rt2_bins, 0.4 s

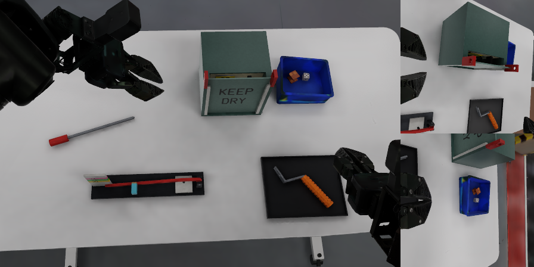R 419 -317 154, 76 2 -65, 2 -100 0, 0. L 557 67 187, 8 -63 -78, -99 -13 0, 20. Camera 174 11 858, 38 -4 -92, -2 -100 4

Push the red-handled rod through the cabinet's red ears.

0 128 128 128 128 128 128 255 122 161 114 132 129 132 189
